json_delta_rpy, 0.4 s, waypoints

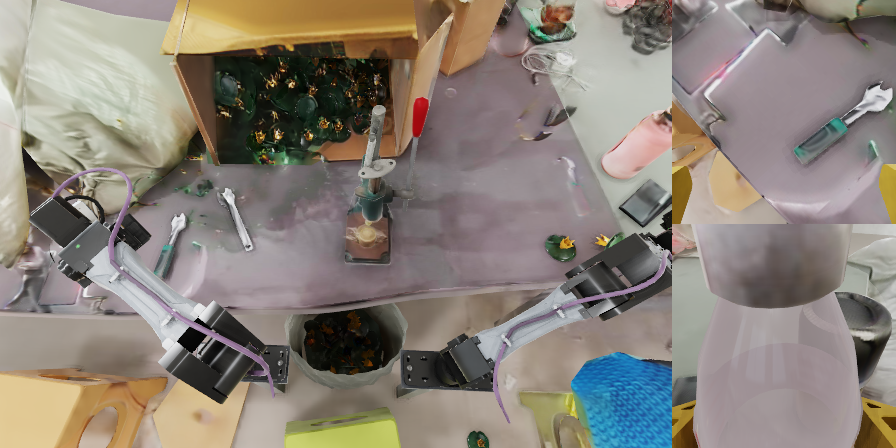R 323 -813 144, 48 -86 -20, -87 -49 0, 64. L 179 478 212, 36 43 -83, 76 -65 0, 93. Camera -114 17 929, 46 1 -89, 4 -100 0

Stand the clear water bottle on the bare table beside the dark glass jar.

{"right": {"position": {"x": 1.5, "y": -1.3, "z": 3.8}, "rotation": {"roll": -0.9, "pitch": -0.6, "yaw": 0.0}, "grip": 0.99}, "left": {"position": {"x": -0.1, "y": 0.1, "z": 0.0}, "rotation": {"roll": 0.0, "pitch": 0.0, "yaw": 0.1}}}
